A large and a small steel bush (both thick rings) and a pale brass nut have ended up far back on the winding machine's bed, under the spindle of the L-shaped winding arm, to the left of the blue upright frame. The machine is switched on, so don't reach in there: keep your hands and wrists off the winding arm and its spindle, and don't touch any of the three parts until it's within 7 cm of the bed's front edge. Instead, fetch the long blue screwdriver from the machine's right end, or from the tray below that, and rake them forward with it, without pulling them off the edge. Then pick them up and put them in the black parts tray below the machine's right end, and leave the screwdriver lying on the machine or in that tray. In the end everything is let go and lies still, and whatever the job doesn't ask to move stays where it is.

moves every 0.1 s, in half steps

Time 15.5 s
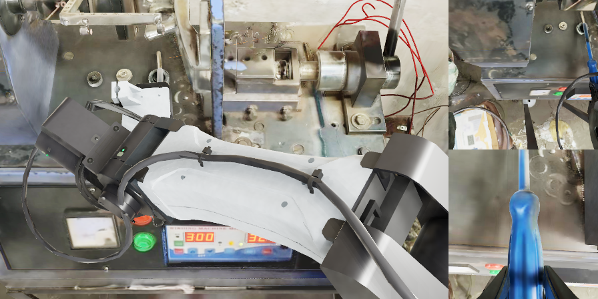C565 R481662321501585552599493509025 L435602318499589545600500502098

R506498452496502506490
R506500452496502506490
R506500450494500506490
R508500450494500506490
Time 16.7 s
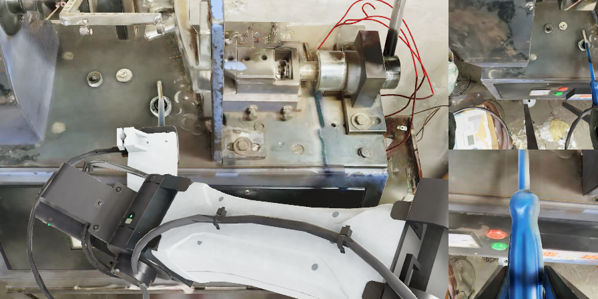C565 R483662307498585553599496510025 L435602318499589545600500502098

R510504448492502506490
R512506447492500506490
R512506447492500504490
R516506447492500504490
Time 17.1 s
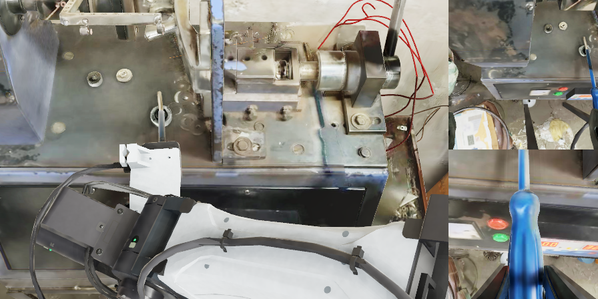C565 R483663303497584554599498510025 L435602318499589545600500502098

R516508447490500502490
R520508445490502500490
R524510445490502500490
R524510445490500500490
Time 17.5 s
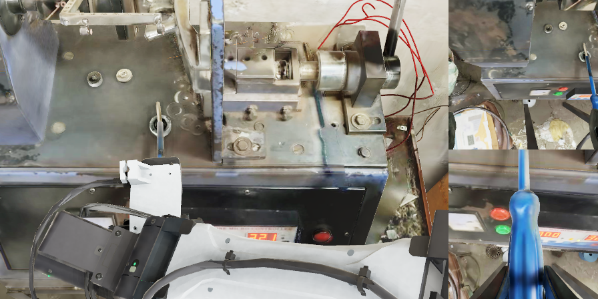C565 R483663298495584554599499510025 L435602318499589545600500502098

R526510445490500500490
R514482455490500502490
R504456464492502504490
R503436486494500504490
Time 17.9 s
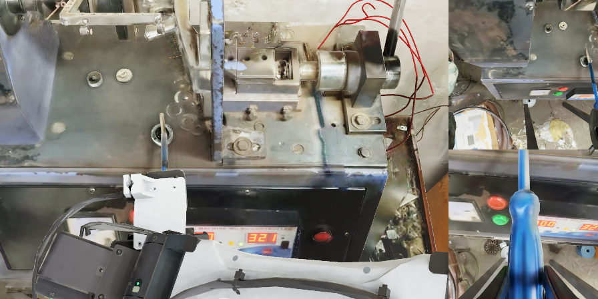C565 R484659294496585552599498510025 L435602318499589545600500502098

R502424508
R489456531498494504490
R480494545498490498490
R470522555500486498490
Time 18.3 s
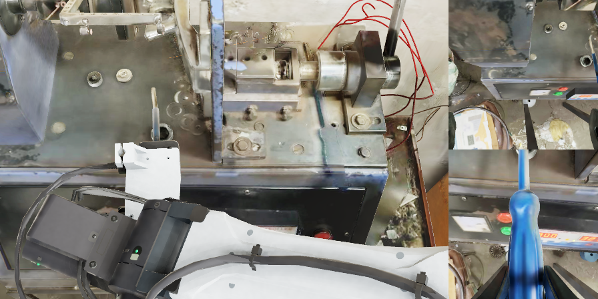C565 R482654301495584553599499511025 L435602318499589545600500502098

R457534562502482500490
R456526556504482506490
R451514558506484510490
R450506554506486510490
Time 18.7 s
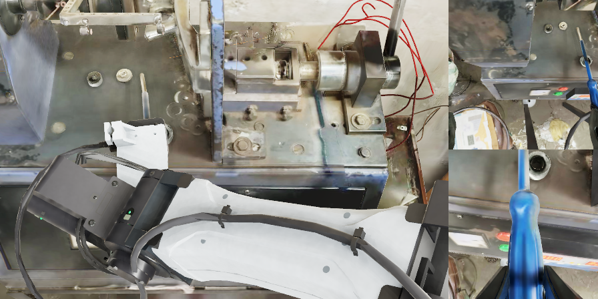C565 R479659310493583555599497516025 L435602318499589545600500502098

R450506550504488510490
R463504534502490508490
R471504525498492506490
R475502523498494504490
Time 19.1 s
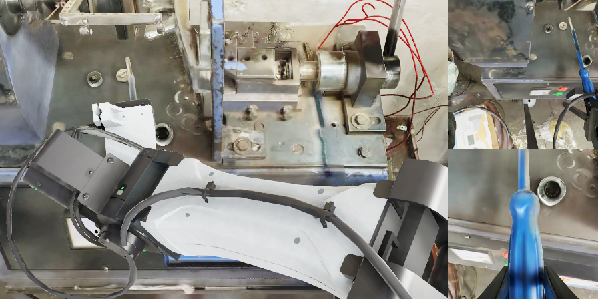C565 R475660316491582556598498519025 L435602318499589545600500502098

R475504523496496504490
R479506519496496504490
R483506515496496504490
R484506509496496504490
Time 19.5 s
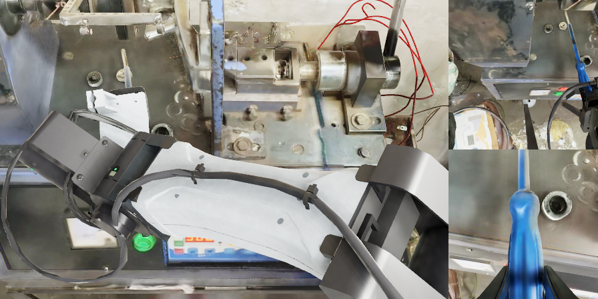C565 R474661320491583556598497519025 L435602318499589545600500502098

R484504511496496504490
R484504511496496504490
R484504511
R486504505
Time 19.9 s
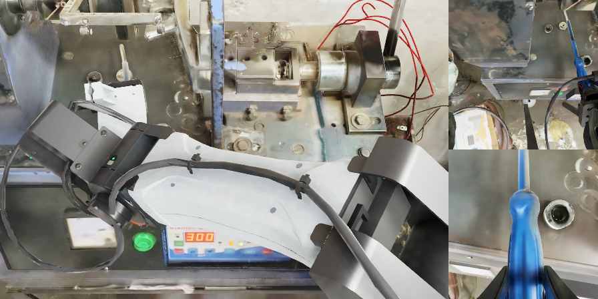C565 R473661322492583556598497519025 L435602318499589545600500502098

R488504499
R488502497
R488502497
R490502496
R490502496
R490502496
R490502496
R490502496
R490502496
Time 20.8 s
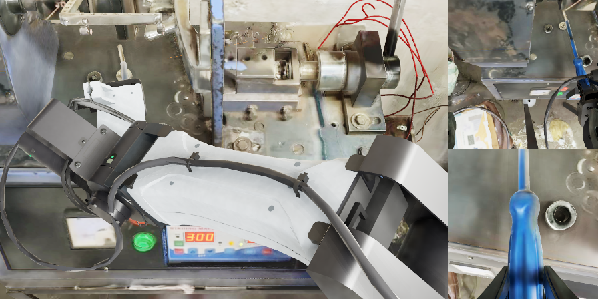C565 R473661322491583555598497520025 L435602318499589545600500502098

R490502496
R492500498
R494500500
R494500500
